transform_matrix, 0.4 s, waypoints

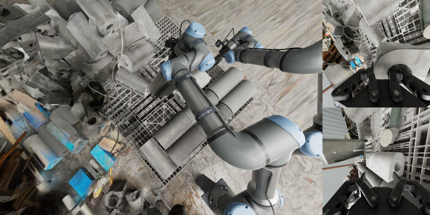R 659 -272 186, -2 84 -55, 1 -55 -84, 87. L 750 65 378, 8 42 -90, -30 -85 -43, 39. Camera 458 331 1204, 17 -14 -97, -61 -79 1
right matrix: 1.000 0.008 -0.022 0.659 0.023 -0.545 0.838 -0.272 -0.005 -0.838 -0.545 0.186; gripper: 0.087
left matrix: 0.951 -0.296 0.084 0.750 -0.303 -0.855 0.421 0.065 -0.053 -0.426 -0.903 0.378; gripper: 0.039

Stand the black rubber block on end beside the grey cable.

right matrix: 1.000 0.008 -0.023 0.659 0.023 -0.545 0.838 -0.272 -0.006 -0.838 -0.545 0.186; gripper: 0.088
left matrix: 0.890 -0.431 0.148 0.818 -0.454 -0.807 0.378 -0.017 -0.043 -0.403 -0.914 0.342; gripper: 0.007
